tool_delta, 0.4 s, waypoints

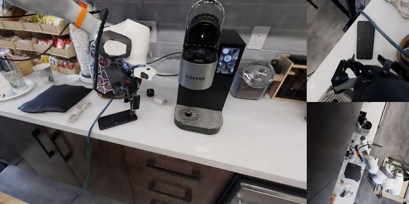R -108 423 512, -18 98 -8, -40 0 91, 88. Camera 472, 0 60 80, 100 0 0

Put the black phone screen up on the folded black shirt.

R489499521500498500501
